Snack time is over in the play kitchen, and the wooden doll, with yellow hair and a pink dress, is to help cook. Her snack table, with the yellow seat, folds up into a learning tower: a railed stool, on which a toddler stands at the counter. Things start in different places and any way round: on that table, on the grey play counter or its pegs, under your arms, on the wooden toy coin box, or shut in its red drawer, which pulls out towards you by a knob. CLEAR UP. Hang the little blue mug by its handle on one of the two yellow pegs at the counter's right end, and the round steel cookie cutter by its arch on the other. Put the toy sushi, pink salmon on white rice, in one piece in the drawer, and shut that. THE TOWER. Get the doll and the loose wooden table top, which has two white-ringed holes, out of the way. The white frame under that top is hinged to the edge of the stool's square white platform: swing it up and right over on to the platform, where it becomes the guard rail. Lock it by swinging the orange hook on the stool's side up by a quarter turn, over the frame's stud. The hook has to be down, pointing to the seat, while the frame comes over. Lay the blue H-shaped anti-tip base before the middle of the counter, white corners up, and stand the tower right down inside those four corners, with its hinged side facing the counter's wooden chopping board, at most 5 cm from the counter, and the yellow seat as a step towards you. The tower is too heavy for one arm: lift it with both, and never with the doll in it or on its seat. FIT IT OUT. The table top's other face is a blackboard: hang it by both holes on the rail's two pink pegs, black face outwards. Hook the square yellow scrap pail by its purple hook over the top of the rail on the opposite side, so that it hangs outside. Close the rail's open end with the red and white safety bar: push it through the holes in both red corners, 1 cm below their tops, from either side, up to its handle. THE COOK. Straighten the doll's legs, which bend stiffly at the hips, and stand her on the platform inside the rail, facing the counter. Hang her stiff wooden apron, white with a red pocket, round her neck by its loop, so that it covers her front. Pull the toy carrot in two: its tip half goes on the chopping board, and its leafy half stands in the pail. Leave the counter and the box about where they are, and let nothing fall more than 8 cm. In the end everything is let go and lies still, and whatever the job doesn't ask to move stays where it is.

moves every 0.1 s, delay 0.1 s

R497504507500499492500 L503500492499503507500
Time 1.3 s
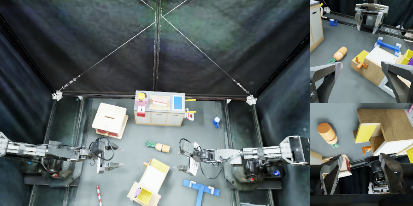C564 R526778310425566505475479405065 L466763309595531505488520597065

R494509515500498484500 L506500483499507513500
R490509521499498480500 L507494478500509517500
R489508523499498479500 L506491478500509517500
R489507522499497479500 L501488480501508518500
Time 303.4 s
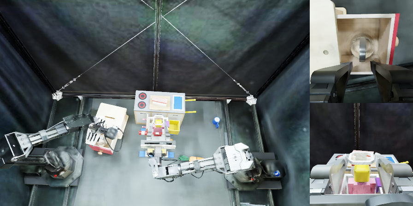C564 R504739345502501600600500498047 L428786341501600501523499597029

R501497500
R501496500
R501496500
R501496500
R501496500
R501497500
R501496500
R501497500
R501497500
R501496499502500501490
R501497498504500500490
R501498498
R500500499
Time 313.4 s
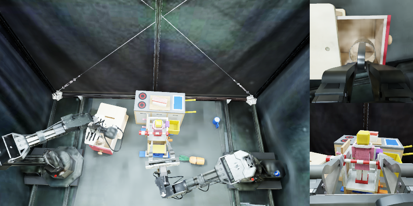C564 R506753326485506599599497515057 L428778339500600500523500597011

R508522469492481494488 L513463492500502499490
R509523471492482494500 L523469485
R507517481495488495500 L521480486500503499490
R506516484496489496500 L524490485500504499490
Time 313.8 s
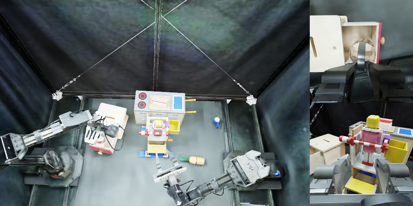C564 R508759315464516592593496537040 L432767337500600501525499597011

R506517484496489495500 L529496483500503499490
R506518481495487495500 L536498478499505499490
R506519478495487495500 L538500477499505499490
R507519479495487495500 L538500477500505500490
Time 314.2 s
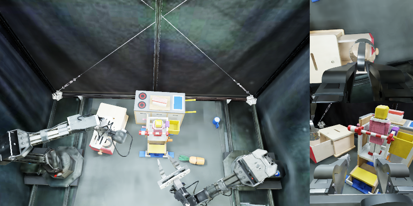C564 R510762309452523585586495550040 L442766331500600500529500596011

R507519479495487495500 L538500477500505499490
R507518479495487495500 L538501477500505499490
R507519480496487495500 L538504478500505499490
R507519479496487495500 L538505478500504499490
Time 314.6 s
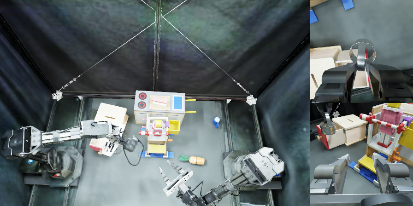C564 R511766302441531574577496563040 L455767323500600500534500594011

R507520480496487495500 L537506477500504499490
R507520479495487495500 L536508477500505499490
R507520479495487495500 L536509477500505498490
R506521481496487495500 L536511478500504498490
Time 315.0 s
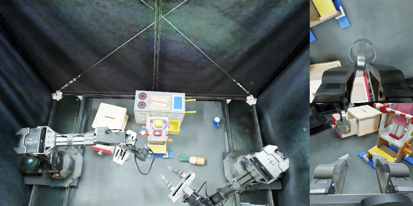C564 R513770295431537562566499575040 L467770315499600500539500592011

R504523483496487495500 L536512478500504498490
R503524484496487494500 L535513478500504498490
R495524494498491495500 L535513478500504498490
R488524504499495496500 L534513478500504498490
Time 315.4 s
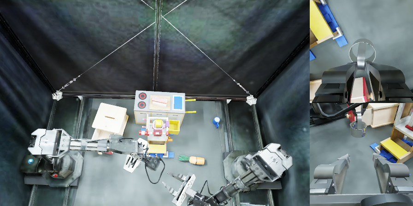C564 R513774288423543548554502584040 L479776308499600500543500590011

R485524512501499497500 L532513480500504498490
R489521512501500497500 L523507486500503498490
R495515507 L519505488
R499512503 L518503489500502498490
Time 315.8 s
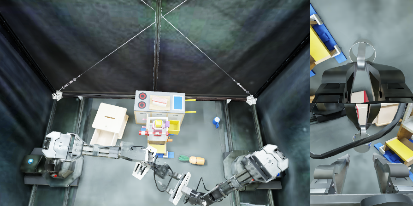C564 R509778290422544545551502586040 L488782303499600500547500588011

R500511503 L518502489
R501511504501501497500 L516500489
R501511504501501497500 L512499491499501498490
R501510503 L510498493
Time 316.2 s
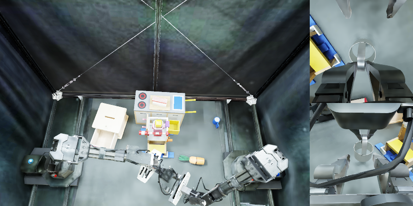C564 R508778290422544544550502586040 L492785300499600500548500588011

R501511504 L509497494500501498490
R501510503 L509497493
R501510503 L508496492
R501510504 L508496493500502498490
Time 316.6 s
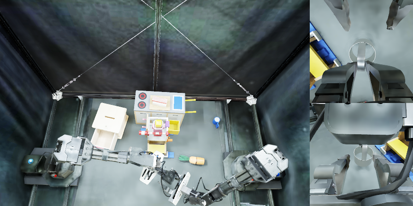C564 R508778290422544544550502586040 L495787298499600500549500587011

R501511504501501497500 L506495495
R501511503 L504493497
R501511503 L502492498
R501510504 L502492498
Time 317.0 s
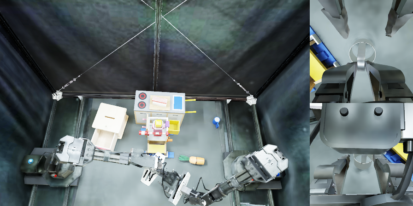C564 R508778290422544544550502586040 L496788297499600500549500587011

R501510504 L502493498
R501510504 L502493498
R501510503 L501494499
R501510504 L502494499
R501509503 L501494499
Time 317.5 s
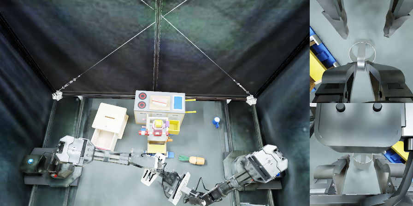C564 R508779290422544545551502586040 L497787297499600500550500587011

R501508502 L501494499
R501507503 L501495500
R501507502 L501495500
R501507502 L501495500
R501507502 L501495500
R501507503 L501495500
R501507503 L501495500
R501505502 L501495500
R501505502 L501495500
